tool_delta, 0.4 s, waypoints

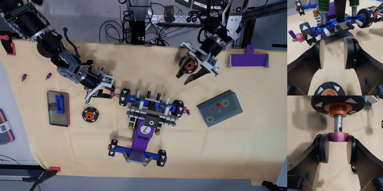R -149 606 -211, 51 54 -67, -25 -65 -72, 28. L 126 547 -132, -62 4 -78, -78 1 62, 29. Camera 679, -2 94 -34, 100 2 0

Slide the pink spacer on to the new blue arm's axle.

R511499508501501499472 L500500500500500500501
